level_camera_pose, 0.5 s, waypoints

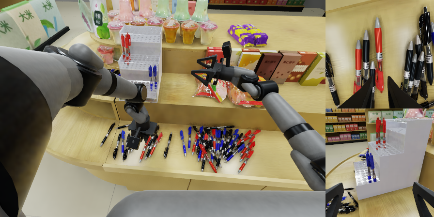R 136 339 558, -92 0 38, 38 1 92, 89. L -79 597 389, -2 100 -8, -96 0 29, 19. Base. Camera 663, 0 72 70, 100 0 0
R534585389408500538538501592089 L480649347498600492404500529019 B500500500

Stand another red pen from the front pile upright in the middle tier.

L478657347497600492403499525019
